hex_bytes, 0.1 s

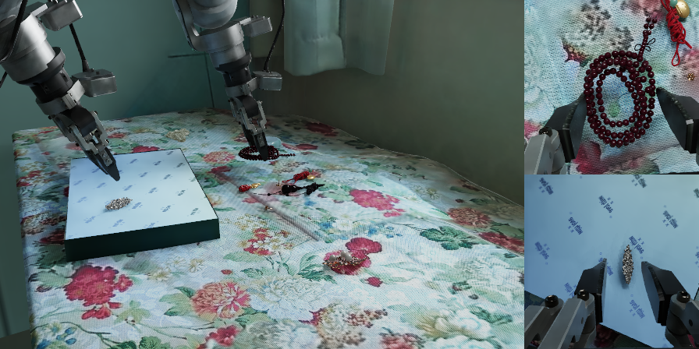R -226 275 711, 32 90 29, 65 1 -76, 32. L -6 323 940, 26 96 8, 32 0 -95, 56. Camera 367, 0 37 93, 100 0 0

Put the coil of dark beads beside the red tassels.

800800800800800800ABD7EC7F982F800800800839
